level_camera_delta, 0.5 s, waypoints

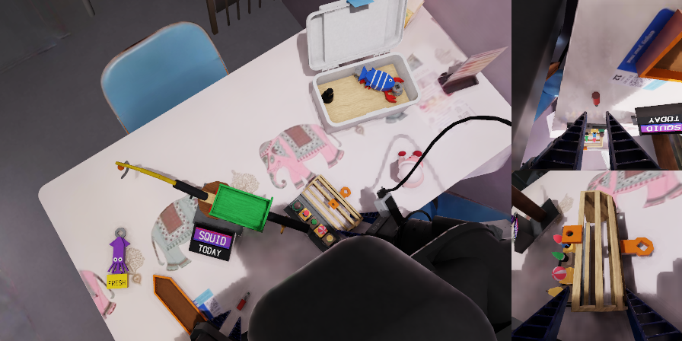R 228 984 101, -73 61 31, 65 47 60, 70. L -53 969 -121, 31 82 48, -84 0 55, 27. Camera 1014, 0 97 24, 100 0 0

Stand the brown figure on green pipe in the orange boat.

R503502500500500499499 L500500500500500500501
